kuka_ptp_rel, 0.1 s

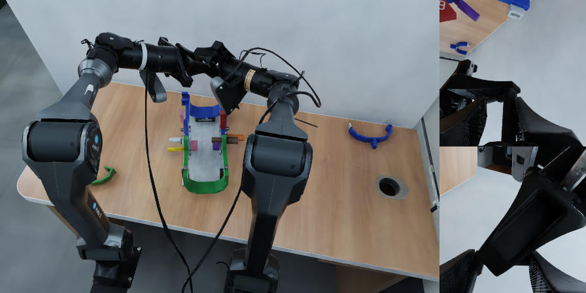R joints -3 105 -73 -87 -65 -41, 431 44 263, 40 91 -15, -19 24 95, 53. L joints 8 95 -76 -66 60 -91, 425 49 257, 54 -71 -46, 79 61 -2, 28. Camera -178 -117 807, 56 11 -82, 20 -98 1

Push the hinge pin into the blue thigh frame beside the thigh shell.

R: GRIP(25.7)
L: PTP_REL {A1 0.05, A2 0.09, A3 -0.16, A4 0.01, A5 0.26, A6 0.00}
L: GRIP(28.8)
